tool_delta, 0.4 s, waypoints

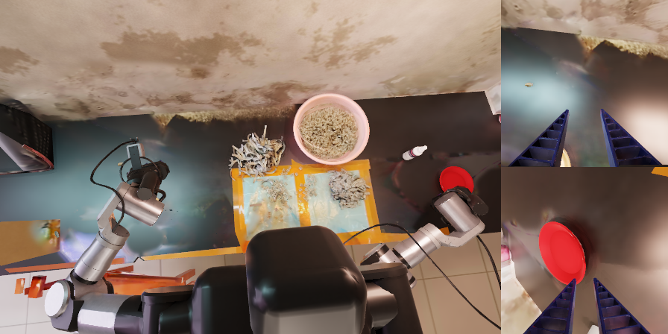R 732 1064 166, 50 81 31, -68 59 -43, 25. L -329 935 247, -16 77 62, 97 1 24, 44. Camera 1121, 0 97 24, 100 0 0

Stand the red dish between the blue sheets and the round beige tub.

R501503504500500501498 L500500500500500500499
